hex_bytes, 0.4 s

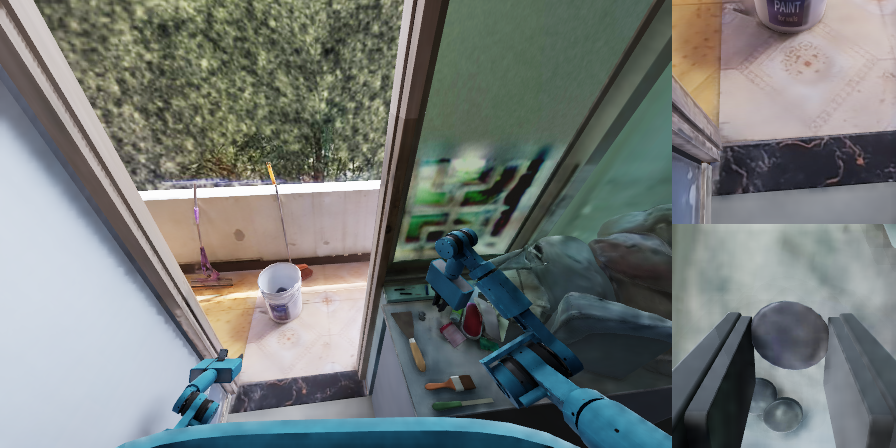R 355 690 496, 0 100 0, 36 0 -93, 21. L -427 956 448, -2 71 70, 100 2 2, 72. Base. Camera 742, 0 57 82, 100 1 0

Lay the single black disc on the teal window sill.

8D87487F98037F7685C1E800800800800800800000800800800
